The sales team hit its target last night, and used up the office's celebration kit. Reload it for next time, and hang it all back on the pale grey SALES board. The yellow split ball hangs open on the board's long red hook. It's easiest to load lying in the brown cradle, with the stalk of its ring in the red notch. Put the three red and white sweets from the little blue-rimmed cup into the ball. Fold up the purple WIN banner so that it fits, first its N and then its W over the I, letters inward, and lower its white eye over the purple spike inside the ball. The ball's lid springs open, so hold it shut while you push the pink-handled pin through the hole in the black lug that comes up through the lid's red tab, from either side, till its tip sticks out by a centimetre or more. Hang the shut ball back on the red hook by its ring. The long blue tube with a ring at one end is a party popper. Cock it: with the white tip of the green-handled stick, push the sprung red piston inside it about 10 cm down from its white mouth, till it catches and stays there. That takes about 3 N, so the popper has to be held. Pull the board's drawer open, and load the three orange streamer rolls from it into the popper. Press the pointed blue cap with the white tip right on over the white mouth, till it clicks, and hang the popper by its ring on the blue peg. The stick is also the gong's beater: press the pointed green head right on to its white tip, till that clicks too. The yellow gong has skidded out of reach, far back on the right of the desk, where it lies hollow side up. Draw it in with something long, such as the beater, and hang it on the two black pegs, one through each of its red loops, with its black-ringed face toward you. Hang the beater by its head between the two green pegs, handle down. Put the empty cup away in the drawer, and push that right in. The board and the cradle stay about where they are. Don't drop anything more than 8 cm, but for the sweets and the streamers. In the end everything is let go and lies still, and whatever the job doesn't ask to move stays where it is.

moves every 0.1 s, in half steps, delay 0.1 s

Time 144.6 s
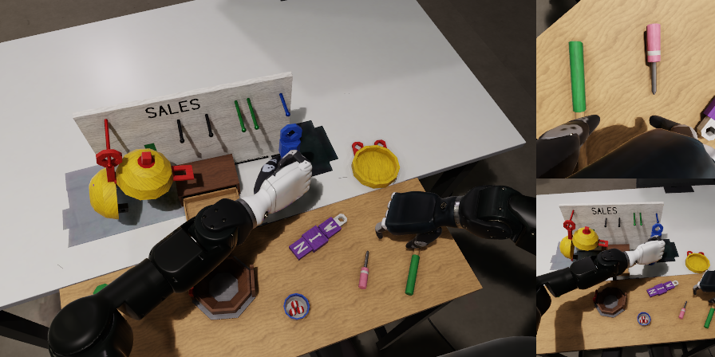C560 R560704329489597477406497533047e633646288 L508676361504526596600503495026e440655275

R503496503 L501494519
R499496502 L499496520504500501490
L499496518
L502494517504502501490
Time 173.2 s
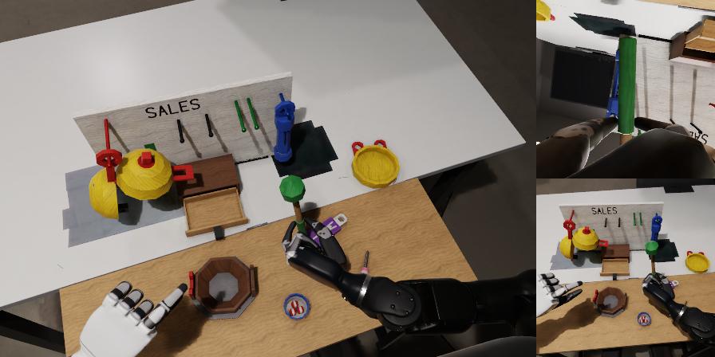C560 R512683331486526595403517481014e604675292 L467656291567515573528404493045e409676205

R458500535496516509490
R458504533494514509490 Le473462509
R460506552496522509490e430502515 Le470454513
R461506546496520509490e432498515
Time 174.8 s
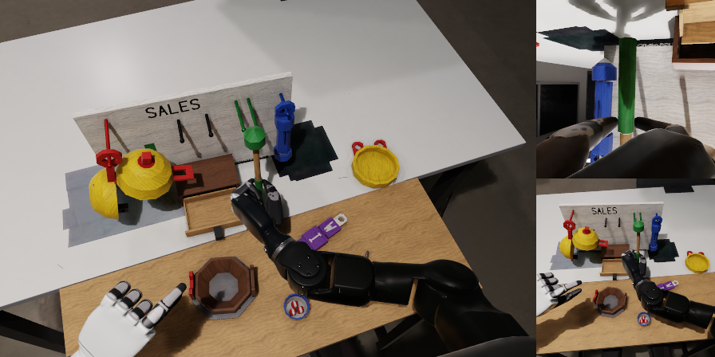C560 R493690356514533594401506513014e571678296 L467656291567514573528404493045e402667208

R494500515
R494498507
R495498503
hold
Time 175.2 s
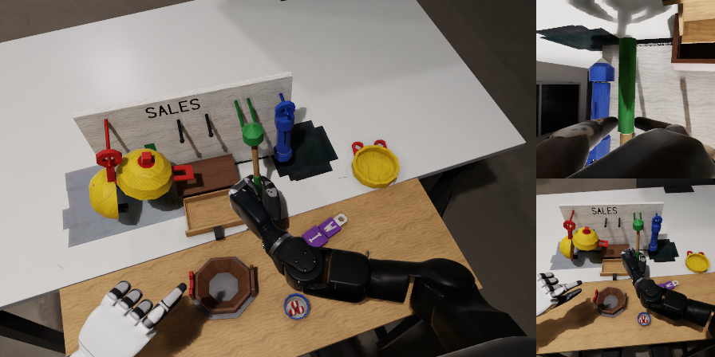C560 R493690358515533593401506513014e569677296 L467656291567514573528404493045e402666208

hold
hold
hold
hold
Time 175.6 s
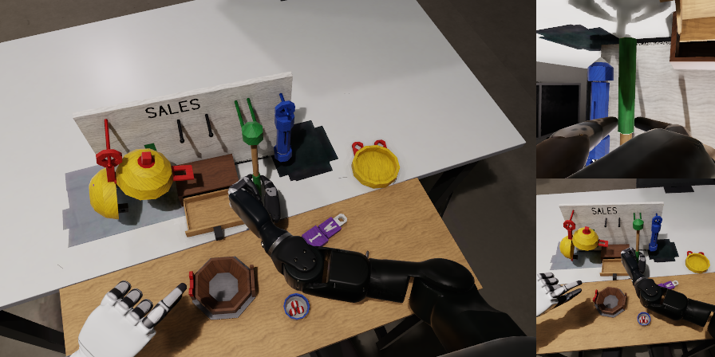C560 R492690358514533593401505513014e569677296 L467656291567514573528404493044e402666208

hold
hold
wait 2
R500500506
R499498512
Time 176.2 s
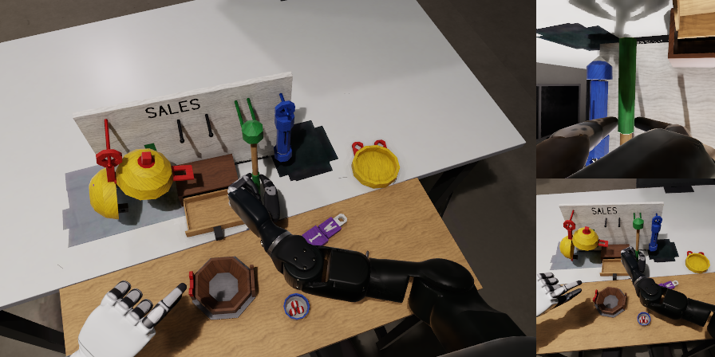C560 R492689359514533593401505513014e569677296 L467656291567514573528404493044e402666208

R498496514502500499490
R496494514
R494494515
R496494515
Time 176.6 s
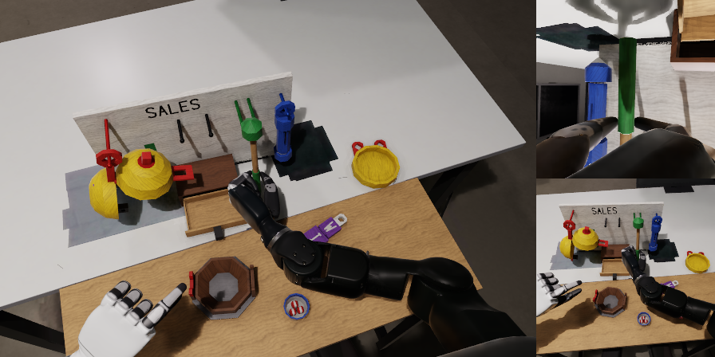C560 R492690361514533593401506513014e568677297 L467656291567514573528404493044e402666208

R496494515504500501490
R496496515
R494496515
R494494515504500501490
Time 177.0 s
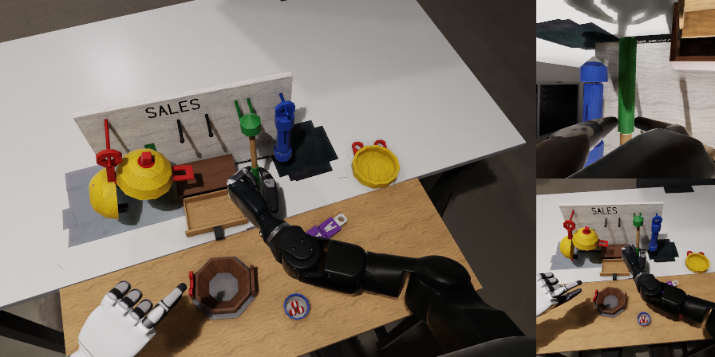C560 R492690364514533593401506513014e567676297 L467656291567514573528404493044e402666208

R494494517
R496496515
R496494515504502501490
R494492515
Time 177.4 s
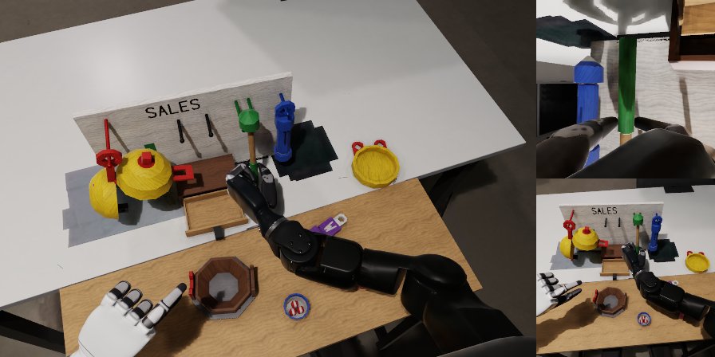C560 R491691367514532594401505513014e565675297 L467656291567514573528404493044e402666208

R494494515506500502490
R494492515
R496496515
R494494515
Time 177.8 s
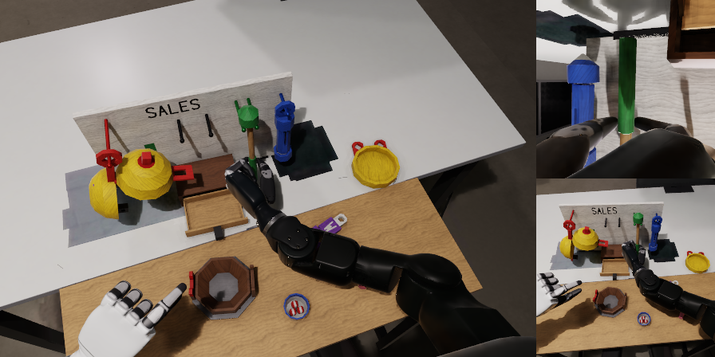C560 R490691369515530594401505514014e563674297 L467656291567514573528404493044e402666208

R494496515504500501490
R494498515
R495498511
R496500507
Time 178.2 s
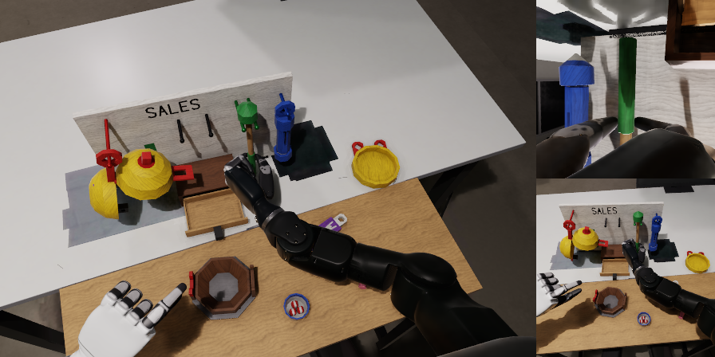C560 R490691372515529594401504514014e561674297 L467656291567514573528404493044e402666208

R497504505e489514487
R497510503e488516484
R498512499
R501510498
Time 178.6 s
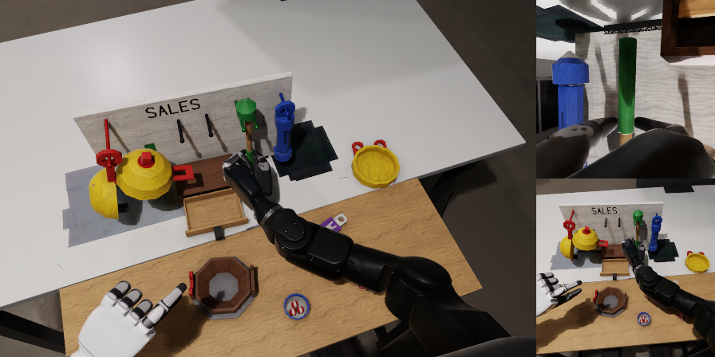C560 R489692374514528595401503514014e559675296 L467656291567514573528404493044e402666208

hold
hold
R500500500502500501528
R500500500502500501528
R501500498502500501518
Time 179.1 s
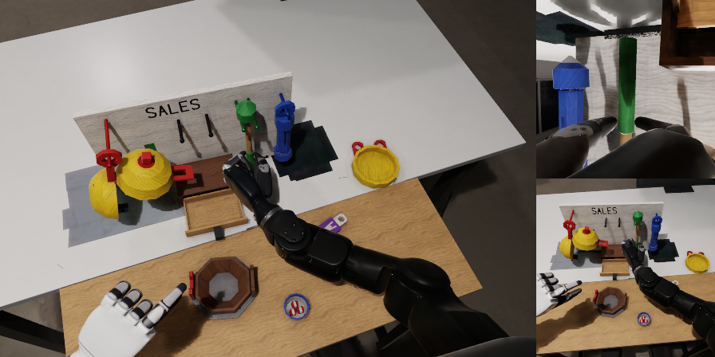C560 R489692374514528595401503514022e559675296 L467656291567514573528404493044e402666208

R501500498502500501506
hold
hold
hold
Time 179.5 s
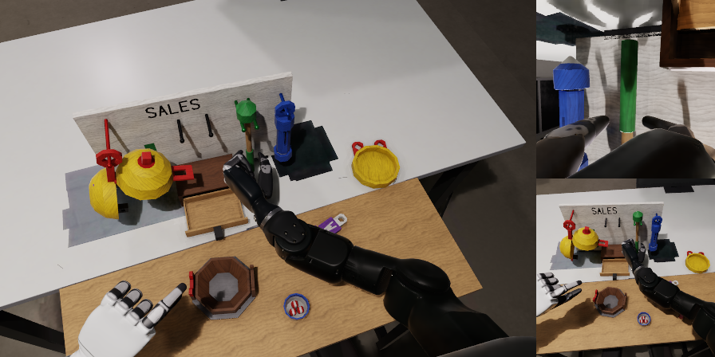C560 R489692373514528595401503514031e559676295 L467656291567514573528404493044e402666208

R496494474
R491490446
R499494440498500501500
R513500450495504503500
R538506475491516510500
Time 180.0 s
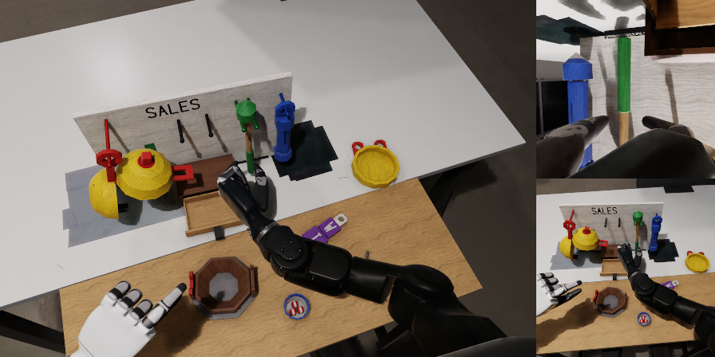C560 R487690364514529595401501515031e561679294 L467656291567514573528404493044e402666208

R551510488485524519500
R559514497482526522500
R560514499482526522500
R564514500482528522500
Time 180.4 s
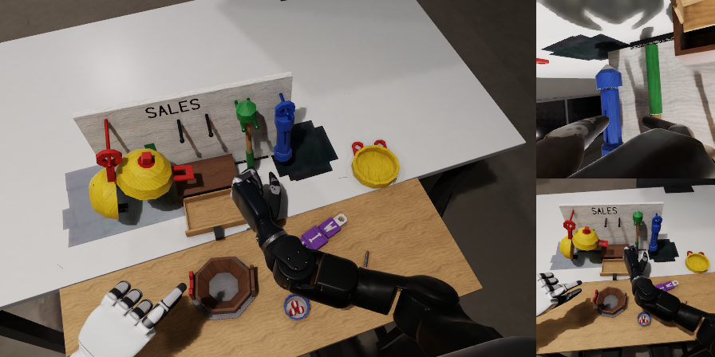C560 R496691361524539589405492530031e564683290 L467655291567514573528404493044e402666208

R564514502483528525500
R564514502483528525500
R564514500482528522500
R560512499481526524500
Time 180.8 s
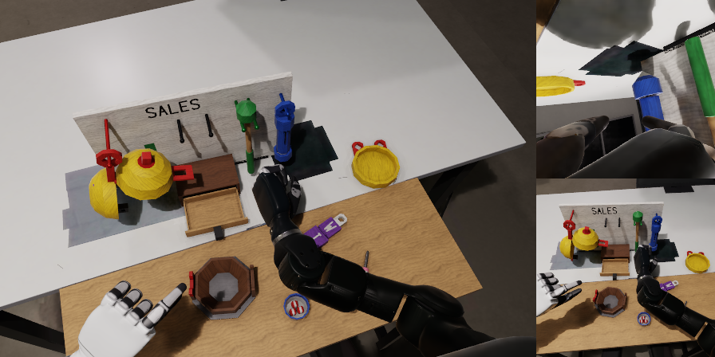C560 R508693362533553578415481549031e566686287 L467655291567514573528404493044e402666208

R560512499481526524500
R564512502482528522500
R564510502484528523500e498520477
R564508502484528523500e492520473
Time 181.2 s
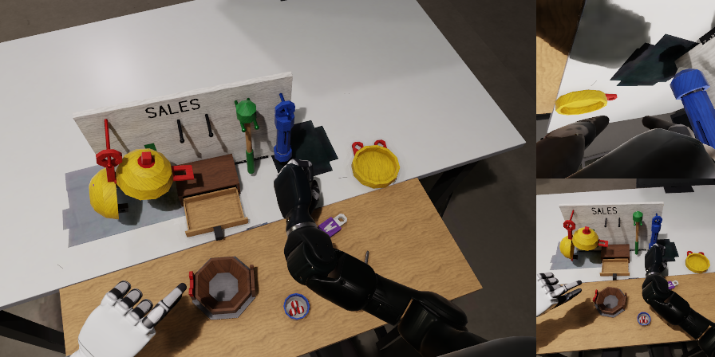C560 R520694362536568564429475566031e567688285 L467655291567514573528404493044e402666208

R559516497481528524500
R555514496481526524500
R556512498483526525500
R560508501483526525500e484510483
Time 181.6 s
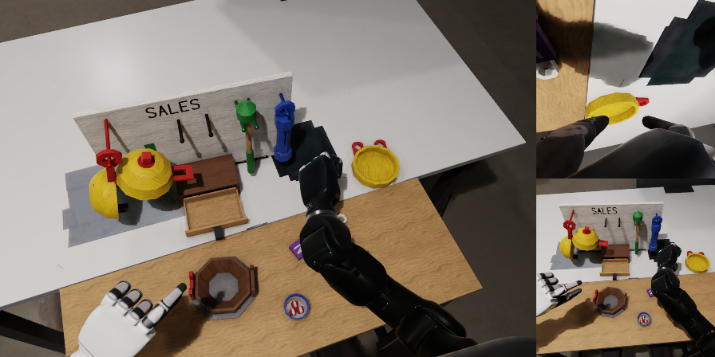C560 R532696362535580548447474581031e566691282 L467655291567514573528404493044e402666208

R562508502483528525500e478510482
R555512496481528526500
R553512495481526524500
R556508500484526523500
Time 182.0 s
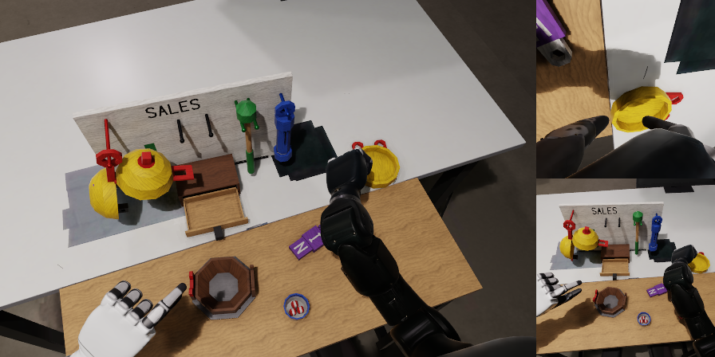C560 R544699361529591531469478592031e564692280 L467655291567514573528404493044e402666208

R559504505486526523500e477494502
R561500505486528523500e472490505
R551504501483528525500
R543502501486524523500
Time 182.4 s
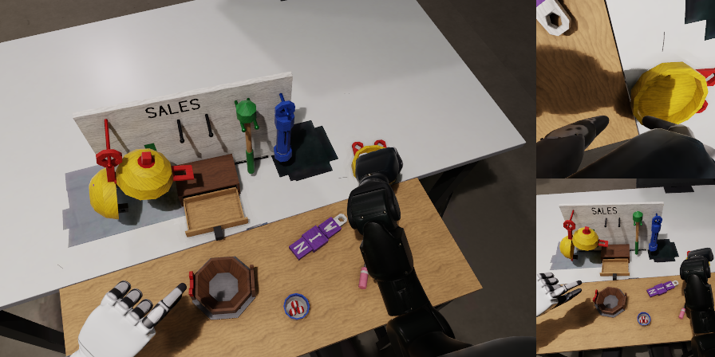C560 R556701361518597516490486599031e561691281 L467655291567514573528404493044e402666208

R542500505489520520500
R538500506490516514500e474484512
R518498503494508509500
R506498502496506509500
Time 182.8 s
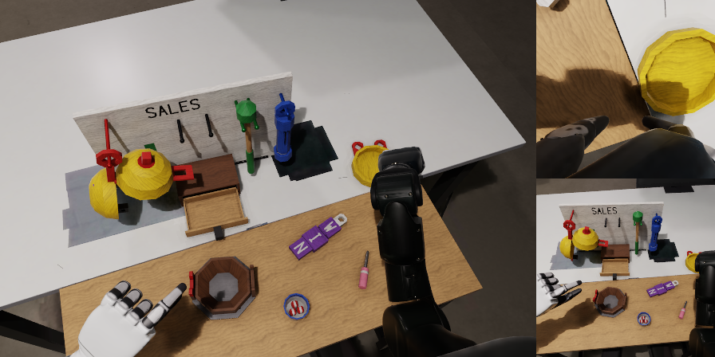C560 R565702361509599506505494600031e559688284 L467655291567514573528404493044e402666208

R512498503496508509500
R516500502496508509500e476486506
R512500501496506507500e474486506
R503498503496506507500
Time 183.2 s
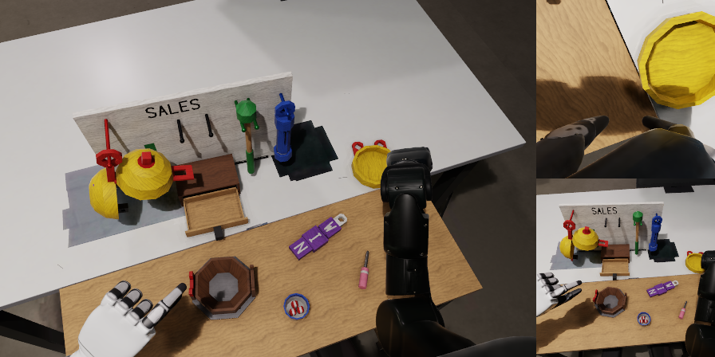C560 R568702361504600502511498599031e556686285 L467655291567514573528404493044e402666208

R507498504496506507500
R514496504496506507500
R512496501499504504500e484488506
R505496503e483490502
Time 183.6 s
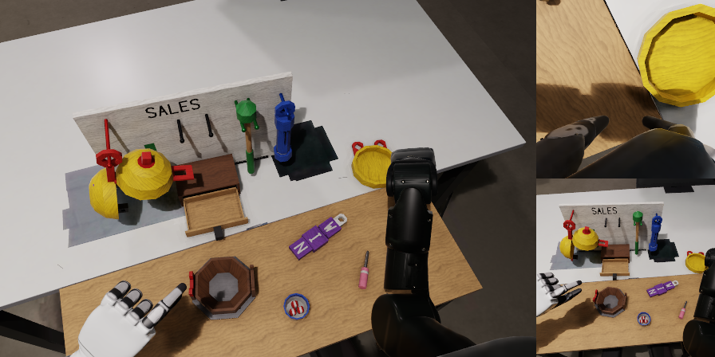C560 R569703361500600499514501599031e554684286 L467655291567514573528404493044e402666208

R493496502
R493496502
R499496502
R499496502
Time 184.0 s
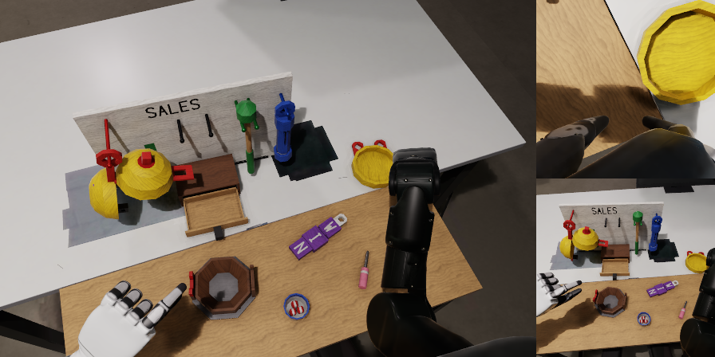C560 R570703361499600499515501599031e552683286 L467655291567514573528404493044e402666208

hold
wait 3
R482510512502486501500
R463518523506472500500
R457528524506466500500
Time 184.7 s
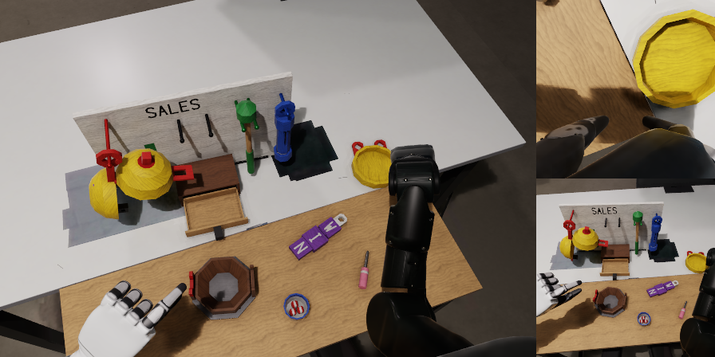C560 R568702364499600502509498600031e552683286 L467655291567514573528404493044e402666208

R464530520502470499500
R479526509501480498500
R493524504500492500500e526512496
R499528502e528514497
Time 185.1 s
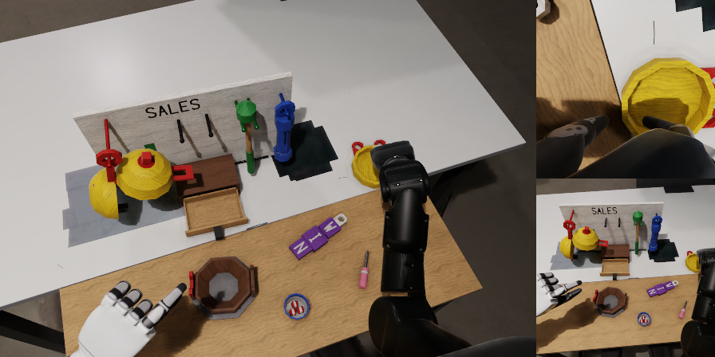C560 R560707367498600505491495599031e554685285 L467655291567514573528404493044e402666208

R508528502
R506526500
R502522499
R503520497
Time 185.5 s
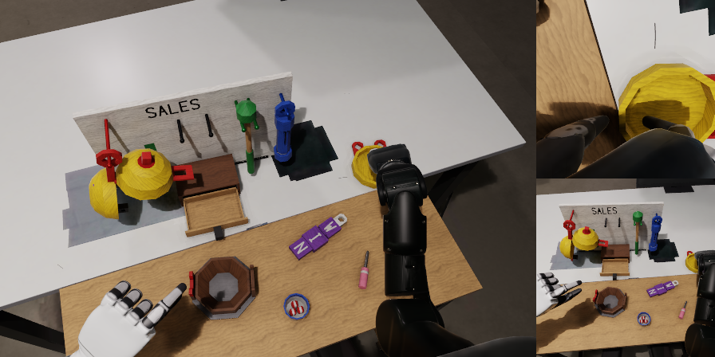C560 R560711368498600505490495599031e556687284 L467655291567514573528404493044e402666208

R503520497
R502520499e519510497
R502516499e521508497
R509510498499500498466
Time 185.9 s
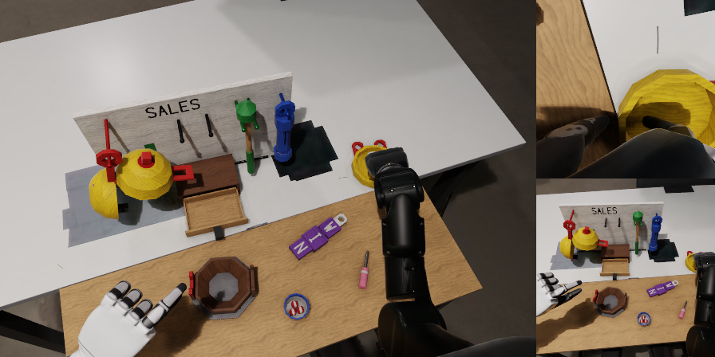C560 R559714368497600505490495599031e558687283 L467655291567514573528404493044e402666208

R509506498499500498466
R503504497498500499492
R502504499
hold
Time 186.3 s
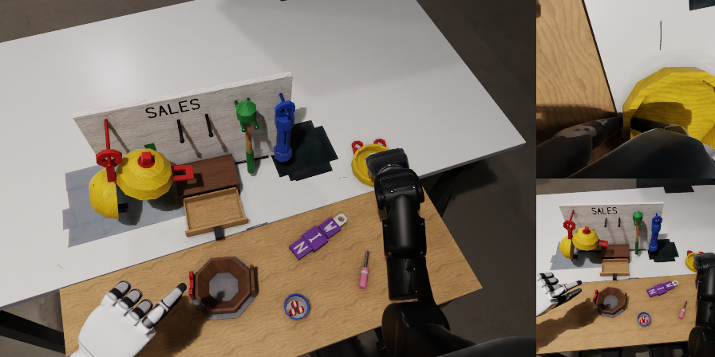C560 R560714368498600505490495599005e559688283 L467655291567514573528404493044e402666208

hold
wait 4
R497474497 L506514526
R493448496 L511526554498502499500
R492456500 L512520542
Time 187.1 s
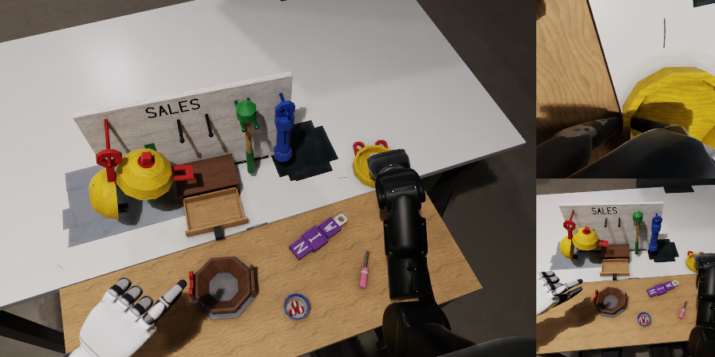C560 R561713367499600503491497600005e559688284 L467657294567515573528404494044e403667210

R473464499505488514499 L516516543
R460474487500480525499 L516524556498502499500
R477482492500488516499 L516518543
R474486489500488516499e521506499 L518516544499504498500
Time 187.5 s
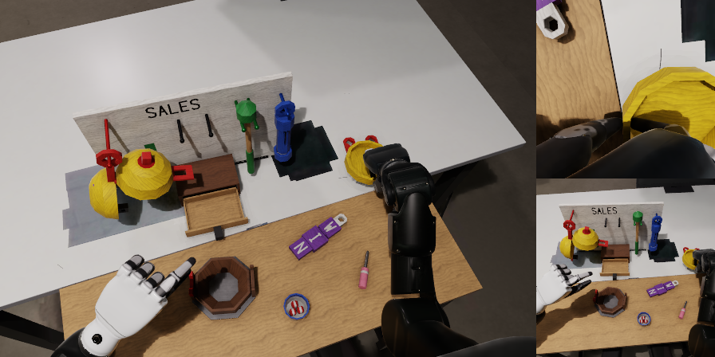C560 R556707365489599503483496598005e559687285 L469662303567516572527404495044e406671219

R456486480500480525499e528510497 L516526556e519506561
R481490487501488513499 L514518543e512498549
R482492483498488514499 L512502518
R459486475496480524499 L503494505
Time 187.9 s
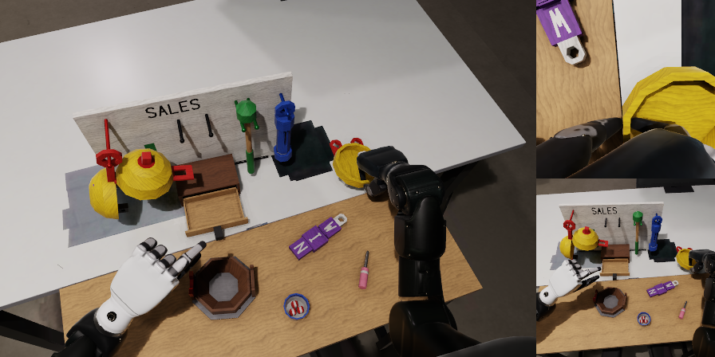C560 R549705362475597499473494596005e563688284 L471666310569517571527404496044e409672227

R452480469495478528499e533506498
R453480467495478528499e569508504
R469484467494478523499
R479486468494480521499
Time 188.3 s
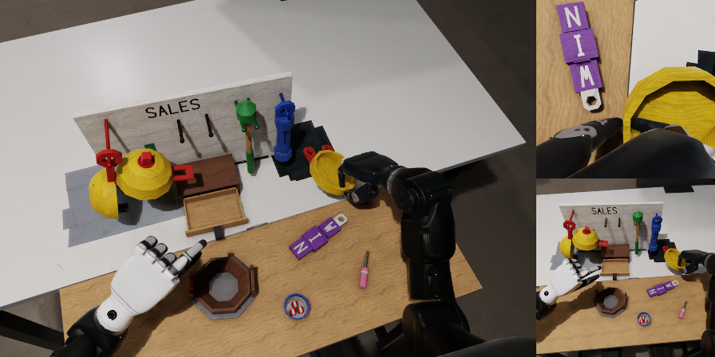C560 R537701355455588489459490591005e569689284 L471665311569516571527404495044e409672228

R472482466492480523499
R464480462492478525499 Le495490505
R468480463492478525499 Le495490505
R467478460490480524499
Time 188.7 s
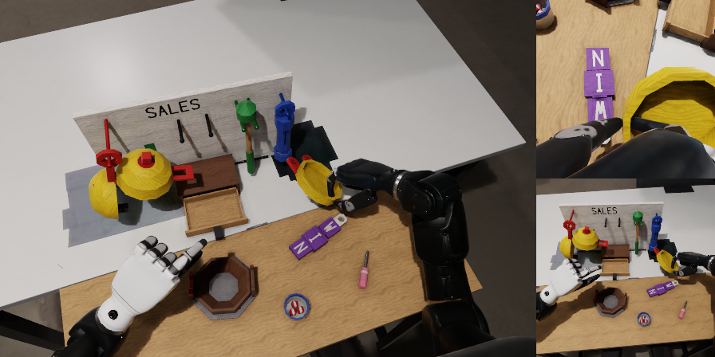C560 R530697347441577476447487584005e576690284 L472665311569515571526404495044e409671228

R467478458488480524499e529498501
R468476457487478526499e527498501
R475476460488480524499
R473474460487480526499
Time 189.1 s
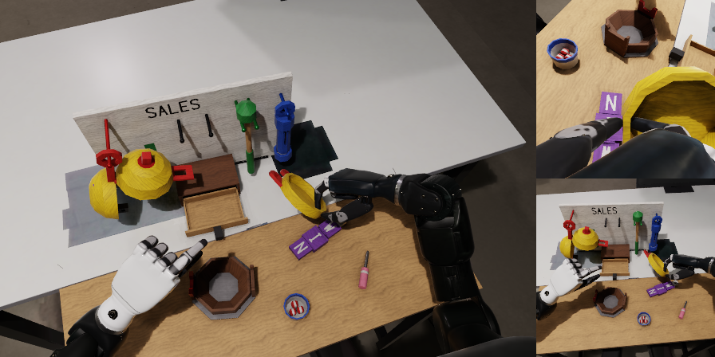C560 R522692338433562459437484576005e581690284 L471665311569516571527404495044e409671228

R470472457487480528499e515498500
R470470455485480527499e518498501
R480474458484480523499
R481472460484480523499
